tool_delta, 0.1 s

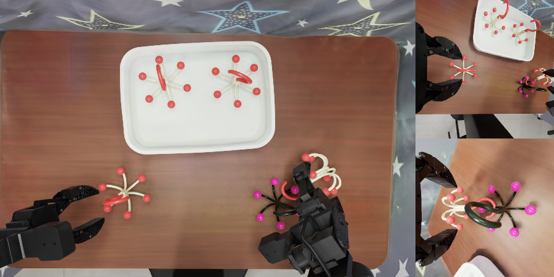R 275 779 -129, 32 89 32, -64 -5 77, 95. L -219 697 -166, 46 88 9, 19 0 -98, 50. Camera 867, 2 100 -4, 100 -2 0

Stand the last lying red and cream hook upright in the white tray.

R499500500500500500499 L500500500500500500499
